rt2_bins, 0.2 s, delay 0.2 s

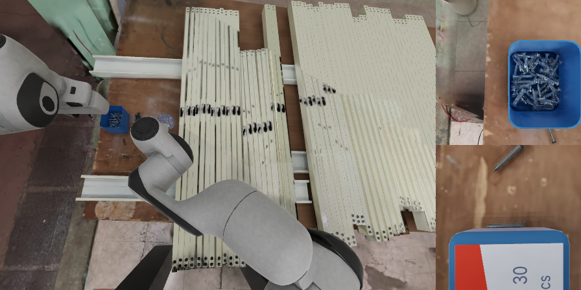R 578 177 42, -4 4 -100, 100 -2 -4, 53. L 697 417 169, 0 0 -100, 0 -100 0, 40. Camera 427 31 741, 27 -10 -96, -3 -100 9

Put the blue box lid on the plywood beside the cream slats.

0 128 127 123 129 128 129 96 128 128 128 128 128 128 118
